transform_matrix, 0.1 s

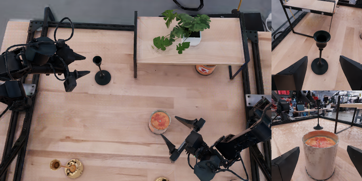R -78 -113 84, 61 79 -13, 79 -61 1, 79. L 113 203 161, 30 -76 -57, -93 -37 1, 53. Camera -263 0 999, 33 2 -94, 5 -100 0
right matrix: 0.071 0.793 0.606 -0.078 0.104 -0.610 0.786 -0.113 0.992 0.008 -0.126 0.084; gripper: 0.079
left matrix: 0.216 -0.929 0.302 0.113 -0.527 -0.371 -0.764 0.203 0.822 0.006 -0.570 0.161; gripper: 0.053

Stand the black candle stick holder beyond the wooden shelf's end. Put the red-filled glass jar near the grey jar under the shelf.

right matrix: 0.067 0.795 0.602 -0.077 0.098 -0.606 0.789 -0.109 0.993 0.006 -0.119 0.086; gripper: 0.080
left matrix: 0.219 -0.923 0.316 0.111 -0.525 -0.384 -0.759 0.205 0.823 0.000 -0.569 0.156
